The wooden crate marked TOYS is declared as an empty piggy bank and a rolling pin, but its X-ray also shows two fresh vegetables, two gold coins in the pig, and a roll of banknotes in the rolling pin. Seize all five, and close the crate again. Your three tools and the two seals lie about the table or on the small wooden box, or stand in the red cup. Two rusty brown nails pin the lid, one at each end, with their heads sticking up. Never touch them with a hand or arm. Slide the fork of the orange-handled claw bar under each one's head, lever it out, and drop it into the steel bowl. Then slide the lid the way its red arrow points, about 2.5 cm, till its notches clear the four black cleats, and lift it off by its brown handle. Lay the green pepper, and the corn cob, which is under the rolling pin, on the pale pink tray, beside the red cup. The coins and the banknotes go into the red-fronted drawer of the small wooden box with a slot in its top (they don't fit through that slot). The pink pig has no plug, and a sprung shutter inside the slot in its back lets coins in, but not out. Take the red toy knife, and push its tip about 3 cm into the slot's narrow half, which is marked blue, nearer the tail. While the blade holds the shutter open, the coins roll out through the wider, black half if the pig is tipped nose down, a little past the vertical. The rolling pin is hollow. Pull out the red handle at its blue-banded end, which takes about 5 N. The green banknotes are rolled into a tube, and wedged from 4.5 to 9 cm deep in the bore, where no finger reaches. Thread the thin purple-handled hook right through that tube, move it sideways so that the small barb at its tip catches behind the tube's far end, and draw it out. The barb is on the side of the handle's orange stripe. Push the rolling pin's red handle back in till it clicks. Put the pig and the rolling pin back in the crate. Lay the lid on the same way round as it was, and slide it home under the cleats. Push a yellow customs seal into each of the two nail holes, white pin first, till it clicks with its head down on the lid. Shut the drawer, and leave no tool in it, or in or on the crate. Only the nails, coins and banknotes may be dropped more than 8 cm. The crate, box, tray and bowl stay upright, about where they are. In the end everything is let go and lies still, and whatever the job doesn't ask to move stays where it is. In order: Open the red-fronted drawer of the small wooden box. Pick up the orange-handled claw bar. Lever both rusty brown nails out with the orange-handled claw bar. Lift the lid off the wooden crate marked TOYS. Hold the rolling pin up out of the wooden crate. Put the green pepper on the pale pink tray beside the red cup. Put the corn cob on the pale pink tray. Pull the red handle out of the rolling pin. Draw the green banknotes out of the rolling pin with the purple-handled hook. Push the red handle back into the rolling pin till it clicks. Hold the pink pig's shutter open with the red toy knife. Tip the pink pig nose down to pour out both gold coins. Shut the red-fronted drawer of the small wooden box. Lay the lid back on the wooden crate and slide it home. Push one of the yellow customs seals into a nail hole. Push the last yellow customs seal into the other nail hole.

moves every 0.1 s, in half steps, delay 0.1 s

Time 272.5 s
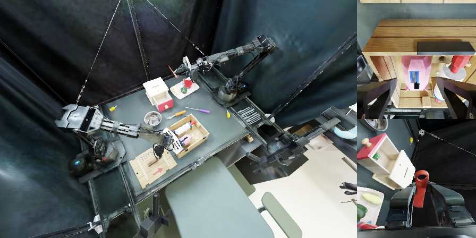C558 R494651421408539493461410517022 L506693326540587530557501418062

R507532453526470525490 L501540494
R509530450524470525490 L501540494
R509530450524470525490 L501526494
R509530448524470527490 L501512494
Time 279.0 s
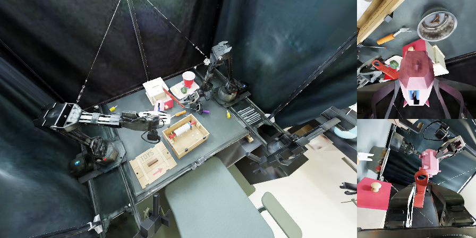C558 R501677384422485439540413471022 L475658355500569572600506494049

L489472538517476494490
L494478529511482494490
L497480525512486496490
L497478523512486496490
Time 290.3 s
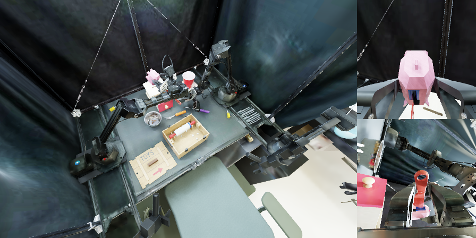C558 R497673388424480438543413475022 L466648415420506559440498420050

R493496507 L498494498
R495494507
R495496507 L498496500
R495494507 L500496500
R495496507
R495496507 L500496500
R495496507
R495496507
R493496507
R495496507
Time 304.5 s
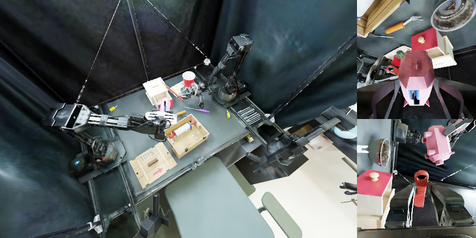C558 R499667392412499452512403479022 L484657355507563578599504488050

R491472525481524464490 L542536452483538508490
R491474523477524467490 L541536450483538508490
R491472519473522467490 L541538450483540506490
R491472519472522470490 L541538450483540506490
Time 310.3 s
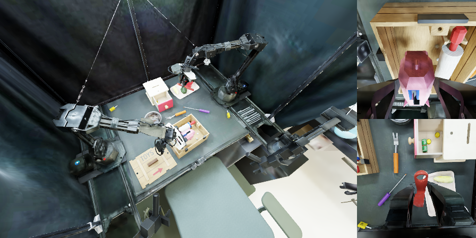C558 R507669415466593485451496587022 L509684328541587528556500417049

R544558508522490469490 L494558499
R535546503517492475490 L492546499
R537548505519492475490 L492542499
R542558508522490471490 L492544499
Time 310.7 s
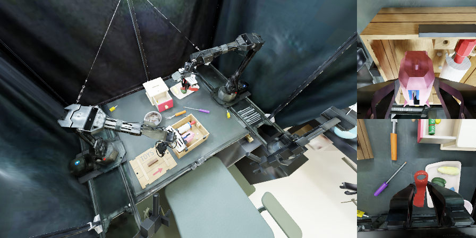C558 R513678416481598495446494584022 L510691328541587528556500417049

R552570509527488464490 L492548499
R554572511529488462490 L492548499
R554570513529486462490 L494532499
R552568513527486462490 L492518499
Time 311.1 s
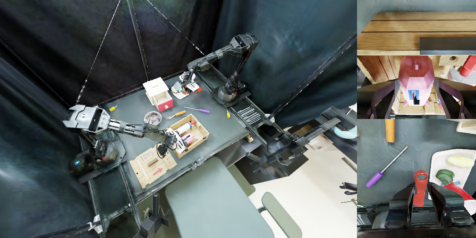C558 R521690418501600509440493579022 L510698328541587528556500417049

R546566512524490466490 L490510499
R538558509520492473490 L490508499
R527538508514494482490 L490508499
R519532505509496489490 L492508499
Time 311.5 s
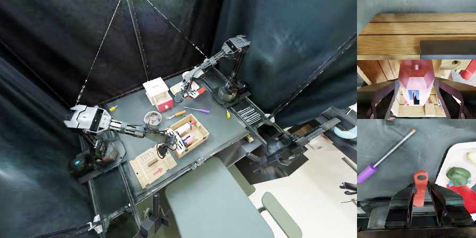C558 R527701419518596522434495575022 L510698328541587528556500417049

R510532503505498493490 L494506499
R508530503 L494506499
R506520501 L494506499
R506514501 L494506499
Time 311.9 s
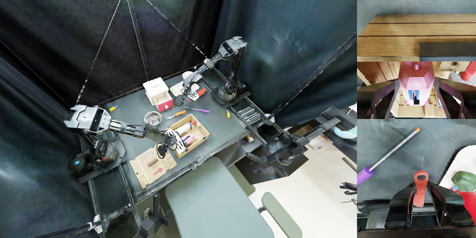C558 R529706420521595525433495574022 L509699328541587528556500417049

R506514503 L496504499
R506516501 L496502499
R506516501
R506516501
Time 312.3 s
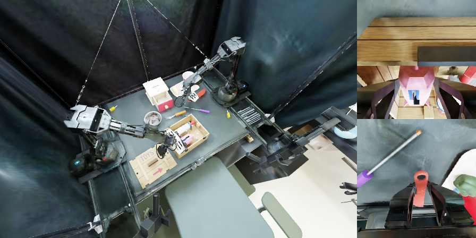C558 R529709420521594525433495574022 L509699328540587528556501417049

R504514501
R506508501
R506502503
R506500501
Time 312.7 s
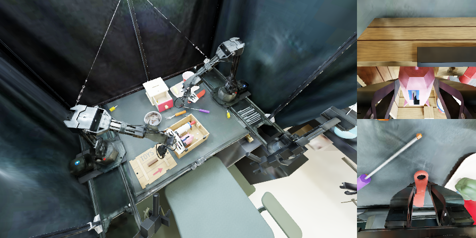C558 R528711420521595525433495574022 L509699328540587528556501417049

R506500501
R506500501
R506500501
R504500501
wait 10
R500498500500500500534 L502498500502500498514
R500498498500500500534 L502498500502500498511
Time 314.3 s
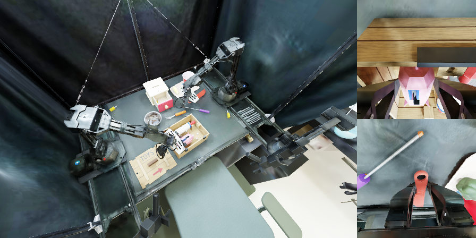C558 R529712420522594526433495574024 L509699328540587528557501418050

R500498500500500500527 L502500500500500498508
R500500500500500500508
hold
hold
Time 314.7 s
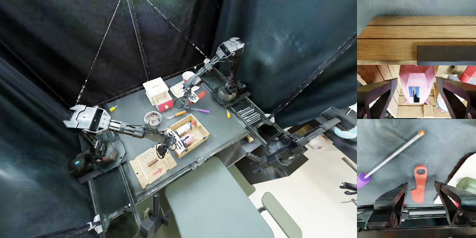C558 R529712420522594526433495574054 L509699328541587528557500418059

R494468497499500504500 L502474500
R489436495 L506446499500500498500
R481416493499508510500 L508430499499498496500
R472412486500514516500 L508432497499496494500
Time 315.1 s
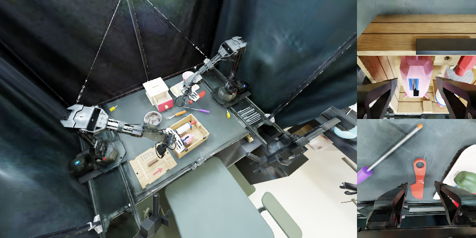C558 R530706420522594526433495574054 L508694328541587528557500418059

R465412479501524524500 L481430482493494493500
R458410474500532528500 L459424465486494490500
R452412472500536530500 L437426452481490482500
R452412472500536530500 L422436444479484477500
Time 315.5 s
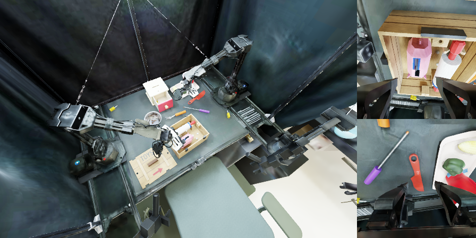C558 R525692417514596525447486584054 L504681324545586525560492421059

R454428474502532530500 L422464446483482476500
R458438476502530528500 L428484449487482478500
R463452481501524524500 L442498460492486483500
R459462480502526526500 L468504476471458482500
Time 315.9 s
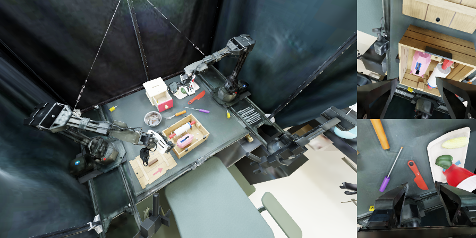C558 R519681413505597525468478592054 L491674315555581522567473431059

R455468478502532528500 L489508491448424477500
R450476473502534532500 L500510500434406475500
R450484473502534532500 L502510500432404475500
R461490479501520522500 L502508500458442486500
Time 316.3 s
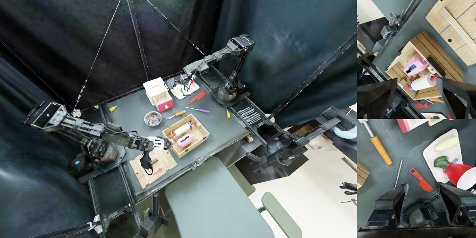C558 R514677410496596527492473596054 L488673313557579522582446483059

R463490483501518520500 L504508497462448489500
R461490483501522520500 L506508497458442486500
R463490481501520522500 L508504497458440486500
R472490488500512516500 L510502497475464491500
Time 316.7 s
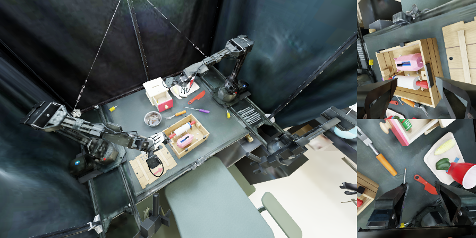C558 R509677407490595529508472596054 L487673313557580522574439530059

R472490490500510514500 L510504497479470493500
R472490490500512514500 L510504497477466491500
R472490488500514514500 L510504499473462492500
R472490488502514516500 L512504496473464492500
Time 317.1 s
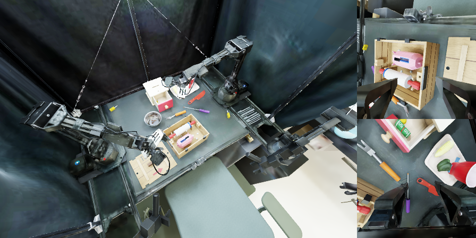C558 R507677406487594531518472594054 L487673313557580522560442556059

R472490486502514516500 L512504498473462492500
R474488489500508514500 L510504499481472495500
R479488495499504508500 L508504501492486497500
R483488496499502506500 L510502503
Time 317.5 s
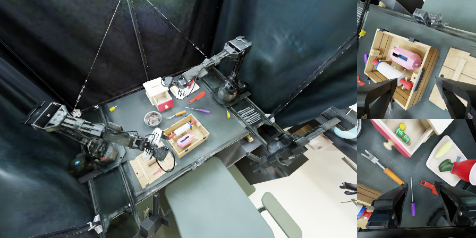C558 R505677404484593533525472593054 L488673312556580521545449574059

R485490496 L510504501
R486490498 L510502501
R486490498 L510502503
R486488498499500506500 L510504501
R488488498499500506500 L510504501
R488490498 L510504501
R488488498 L510504501
R488490498 L510504501
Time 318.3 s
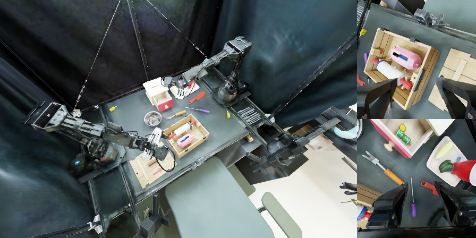C558 R504677404483593533526472592054 L488673312556580521544450575059

R490490497 L508502501
R488490498 L505498503
R488490498 L504498501
R490488497 L504500501
R488490500 L504500501
R488490498 L504500501
R488490500 L504500501
R488490500 L504500501
R488490500
R488490500
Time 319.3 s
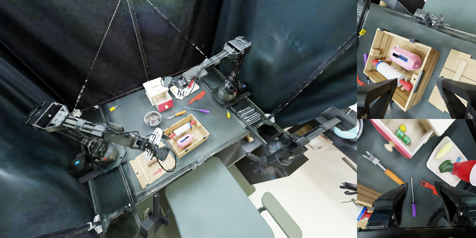C558 R504677404483593533526472592054 L489674312556580521544450575059

R490490499
R490490499
R492492497
R494492499
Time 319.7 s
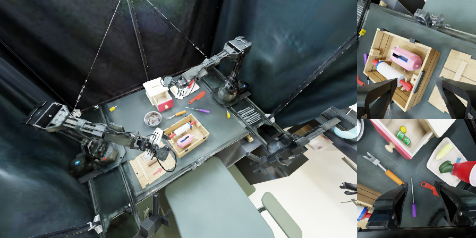C558 R504677404482593533526472593054 L489674312556580521544450575059

R494494499
R494494499
R480494489500514512500 L498500502473462492500
R467492482501528522500 L500498502447426479500
R458494474504532528500 L500500502432406475500
R456494472504534530500 L500502500430404474500
R460494475504530528500 L475500483454432476500
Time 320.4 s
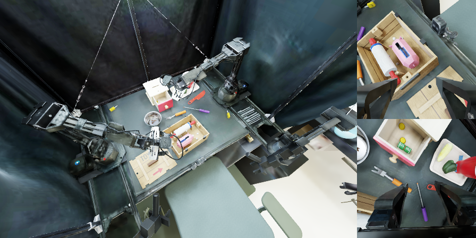C558 R499676401477590537545476586054 L489673313556580521497477597059

R465492479503528524500 L449500467481460478500
R471494484505522520500 L440502460496482484500
R472492486505522520500 L440518460502488488500
R471492484505524520500 L437536468503484490500
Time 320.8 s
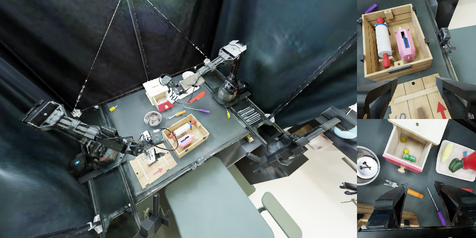C558 R493676398472586543563482576054 L483673308560576525466497594059

R471492484503522520500 L439544470505484491500
R471494484503522518500 L448554475507488495500
R471494484503522518500 L455568480508490497500
R473494484503522520500 L455578484508490499500
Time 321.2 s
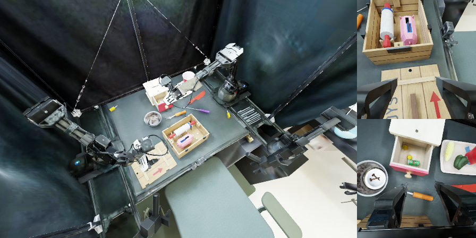C558 R489676395470582549575489565054 L474680302562572531454501589059

R480494489502514514500 L469554492508496501500
R484508490504510512500 L469556492508496503500
R483522492504512512500 L465566493506490503500
R481530491502514512500 L458576488506490503500
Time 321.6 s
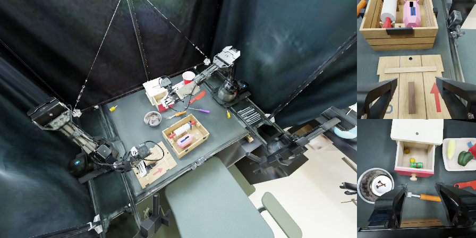C558 R486678393469579553582494557054 L469691299560571535447503585059

R484546490501510510500 L469552494506496503500
R489564493501508508500 L480526505508500503500
R492574497503506506500 L488510512506502503500
R498554502 L488508512506502503500
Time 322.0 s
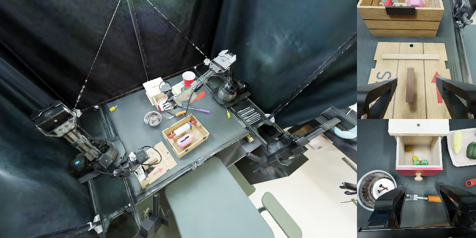C558 R483688392469577556586499551054 L466698297559572538444503583059

R494552515504502501500 L490506512506502503500
R487560526502504502500 L489506510506502503500
R478544545 L489506510506502503500
R469516565 L489506510506502503500
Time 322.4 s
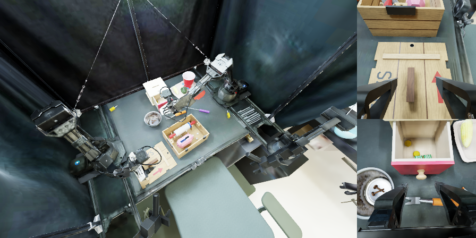C558 R482698392468576556587500550054 L466698297559572538444503583059

R464502578 L489506510506502503500
R467498579 L489506510506502503500
R467500579 L489506510506502503500
R467498579 L490506512506502503500
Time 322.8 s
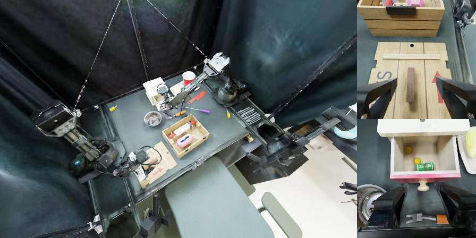C558 R476699402468576556587500549054 L466698297559572538444503583059

R475496564 L489506510506502503500
R479496553 L493504507
R478494547 L493504507
R478494547 L493504507
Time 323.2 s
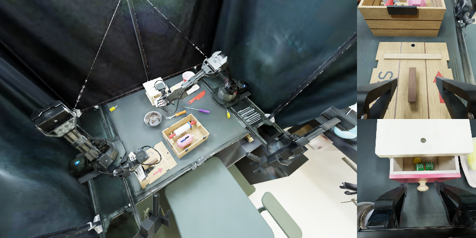C558 R472700409468576556587500549054 L465698297559571538444502583059

R480494545 L493504505
R483494537 L495504505
R485492534 L495504505
R484490532 L493504507
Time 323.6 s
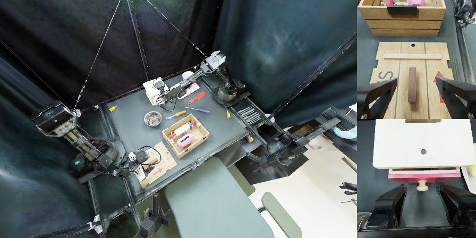C558 R470700414469576556587499549054 L465698297559571538444502583059

R484490532 L493502507
R485490534 L493502505
R485490534 L495502505
R488490528 L493502507
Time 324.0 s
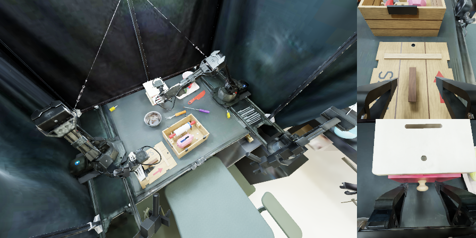C558 R469700416469576557587499549054 L465698297558571538444501583059

R491490521 L495502505
R493490519 L495502505
R493490519 L495502505
R493490519 L495504505
R493490519 L495504505
R493490519 L495502505
R493490519 L495502505
R493490519 L495502505
R493490519 L495502505
R494490517 L497502505
R493490519 L495502505
R493490519 L495502505
R493490519 L496502503
R493490519 L496502503
R493490519 L495502505
R493490519 L495502505
R493490519 L497502505
R493490519 L497502505
R493490519 L495502505
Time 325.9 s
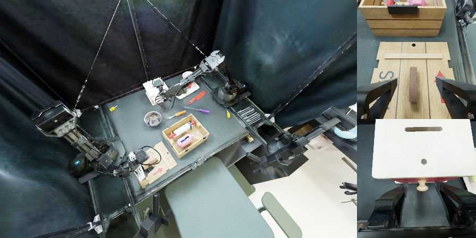C558 R468700417469576557587499549054 L465698297558571539444501583059

R494492515 L497502505
R497494510 L497502505
R499496504 L497502505
R498496502 L496502503
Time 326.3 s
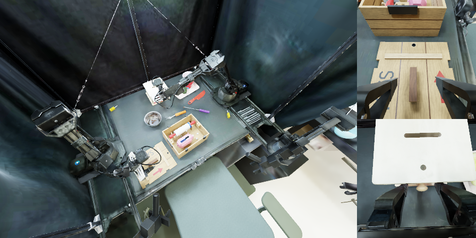C558 R467699419469576557587499549054 L465698297558571539444501583059

R498496502 L496502503
R509476481500498502485 L495514507504502501481
R519460461501498504485 L495524509504502501481
R517462459499496504491 L493520507502500502489
R537464448500498502500 L495526505
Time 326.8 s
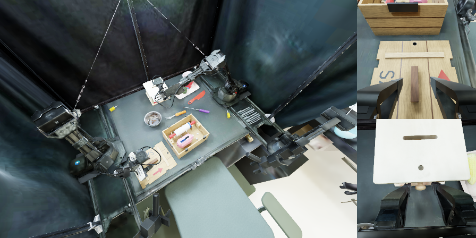C558 R468697418469575558588499548040 L465700298558571539444500583041

R560466449500502498500 L496534503
R551476461 L497526505
R558480468502502500500 L496526503
R573482474502506500500 L496528503
